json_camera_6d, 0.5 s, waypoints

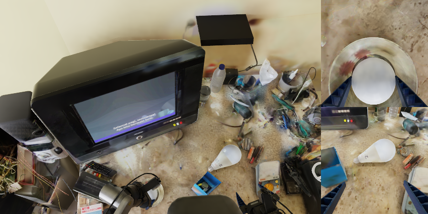R 376 356 1063, -24 -41 88, 95 -30 12, 101. L -56 409 1181, 40 21 89, 55 72 -42, 69. Camera 1270, -1 -49 -87
{"right": {"position": [0.376, 0.356, 1.063], "rotation": [-0.214, -0.862, -0.460, 0.947, -0.299, 0.121], "gripper": 0.101}, "left": {"position": [-0.056, 0.409, 1.181], "rotation": [0.732, -0.658, -0.175, 0.551, 0.724, -0.416], "gripper": 0.069}}

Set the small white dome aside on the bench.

{"right": {"position": [0.376, 0.356, 1.063], "rotation": [-0.214, -0.862, -0.460, 0.947, -0.299, 0.121], "gripper": 0.101}, "left": {"position": [-0.056, 0.384, 1.142], "rotation": [0.732, -0.658, -0.176, 0.551, 0.724, -0.415], "gripper": 0.065}}
